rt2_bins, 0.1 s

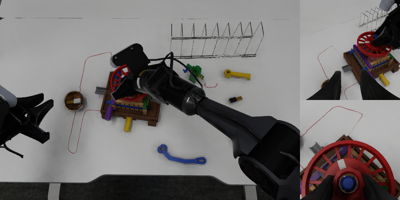R 382 54 142, 48 36 -80, 60 -80 0, 36. L 260 245 250, 74 -49 -46, -55 -83 1, 23. Camera -7 -10 853, 42 1 -91, 2 -100 -1

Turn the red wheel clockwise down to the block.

0 128 128 128 127 128 113 255 128 128 128 128 128 128 197
